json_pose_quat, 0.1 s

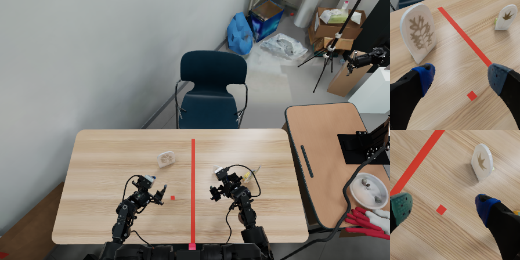R 325 -136 142, 49 34 -80, 56 -83 -1, 69. L 322 128 181, 68 -53 -49, -59 -81 6, 60. Camera 1 -19 1253, 48 -1 -88, -2 -100 0
{"right": {"position": [0.325, -0.136, 0.142], "rotation": [0.097, -0.907, -0.278, -0.302], "gripper": 0.069}, "left": {"position": [0.322, 0.128, 0.181], "rotation": [0.179, 0.826, -0.254, 0.470], "gripper": 0.060}}

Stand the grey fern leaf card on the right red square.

{"right": {"position": [0.359, -0.130, 0.133], "rotation": [0.091, -0.928, -0.260, -0.251]}, "left": {"position": [0.359, 0.133, 0.174], "rotation": [0.170, 0.837, -0.260, 0.451]}}
